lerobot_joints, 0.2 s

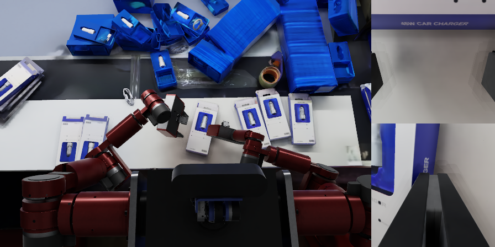R joints 121 -91 18 88 20 -70 -93, 326 -63 25, 27 41 -87, -14 -88 -46, 0. L joints -108 -104 140 -80 -24 87 50, 363 77 29, -10 -39 -91, -97 25 0, 78. Camera -16 48 1285, 29 1 -96, -1 -100 -1
{"right_j1.pos": 121.2, "right_j2.pos": -91.4, "right_j3.pos": 17.6, "right_j4.pos": 87.6, "right_j5.pos": 20.2, "right_j6.pos": -69.9, "right_j7.pos": -92.9, "right_grip.pos": 0, "left_j1.pos": -108.0, "left_j2.pos": -104.5, "left_j3.pos": 140.2, "left_j4.pos": -79.9, "left_j5.pos": -23.7, "left_j6.pos": 87.1, "left_j7.pos": 50.2, "left_grip.pos": 100}

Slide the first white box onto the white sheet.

{"right_j1.pos": 121.3, "right_j2.pos": -91.7, "right_j3.pos": 17.5, "right_j4.pos": 87.2, "right_j5.pos": 20.2, "right_j6.pos": -69.9, "right_j7.pos": -92.9, "right_grip.pos": 0, "left_j1.pos": -107.8, "left_j2.pos": -104.5, "left_j3.pos": 140.3, "left_j4.pos": -79.7, "left_j5.pos": -23.6, "left_j6.pos": 86.8, "left_j7.pos": 50.1, "left_grip.pos": 100}
